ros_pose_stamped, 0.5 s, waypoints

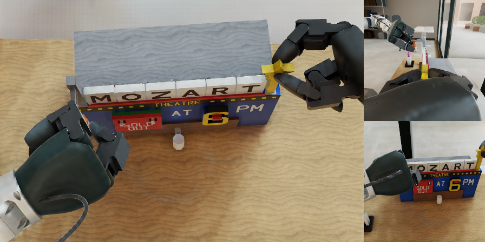R 404 -118 265, -9 99 -8, 100 9 1, 8, tips -25 72 122, -24 88 121, -58 39 54. L 340 110 237, 80 6 -60, 8 -100 1, 19, tips 13 68 124, 12 89 123, 46 35 50. Camera 144 -8 880, 31 0 -95, 2 -100 0
right_pose: {position: {x: 0.4043, y: -0.1181, z: 0.2646}, orientation: {x: -0.495, y: -0.544, z: -0.460, w: 0.497}}
right_gripper: {position: 0.0084}
right_thumb: {thumb_x: -0.0246, thumb_y: 0.0720, thumb_z: 0.1222}
right_index: {index_x: -0.0240, index_y: 0.0880, index_z: 0.1207}
right_middle: {middle_x: -0.0578, middle_y: 0.0391, middle_z: 0.0535}
left_pose: {position: {x: 0.3402, y: 0.1098, z: 0.2371}, orientation: {x: -0.894, y: -0.038, z: -0.445, w: 0.014}}
left_gripper: {position: 0.0186}
left_thumb: {thumb_x: 0.0127, thumb_y: 0.0679, thumb_z: 0.1243}
left_index: {index_x: 0.0119, index_y: 0.0892, index_z: 0.1229}
left_middle: {middle_x: 0.0464, middle_y: 0.0349, middle_z: 0.0504}

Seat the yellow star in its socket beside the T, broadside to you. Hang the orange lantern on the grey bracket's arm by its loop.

right_pose: {position: {x: 0.4041, y: -0.1187, z: 0.2558}, orientation: {x: -0.501, y: -0.543, z: -0.453, w: 0.499}}
right_gripper: {position: 0.0000}
right_index: {index_x: -0.0240, index_y: 0.0881, index_z: 0.1208}
left_pose: {position: {x: 0.3403, y: 0.1093, z: 0.2372}, orientation: {x: -0.894, y: -0.038, z: -0.446, w: 0.013}}
left_gripper: {position: 0.0109}
left_thumb: {thumb_x: 0.0127, thumb_y: 0.0678, thumb_z: 0.1243}
left_index: {index_x: 0.0119, index_y: 0.0893, index_z: 0.1230}
